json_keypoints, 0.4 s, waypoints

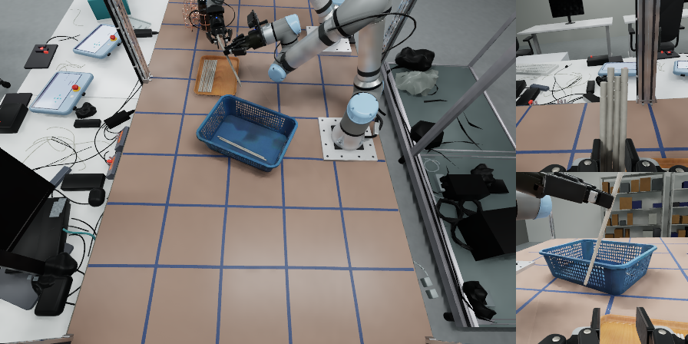R 612 -81 158, -21 97 -14, 98 21 -5, 35. L 569 104 266, 92 10 -37, 6 -99 -12, 24. Camera 459 1128 1024, -3 -48 -87, -100 0 4
{"right": {"points": [637.4, -197.1, 174.8, 584.7, -86.9, 159.3, 638.6, -75.3, 156.6]}, "left": {"points": [458.6, 91.9, 310.2, 570.7, 82.0, 263.1, 568.2, 125.5, 268.4]}}

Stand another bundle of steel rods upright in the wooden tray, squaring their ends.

{"right": {"points": [626.8, -167.2, 169.7, 574.3, -56.9, 154.3, 628.7, -45.4, 151.7]}, "left": {"points": [460.6, -46.6, 213.9, 580.0, -32.1, 207.8, 575.8, -12.3, 207.8]}}
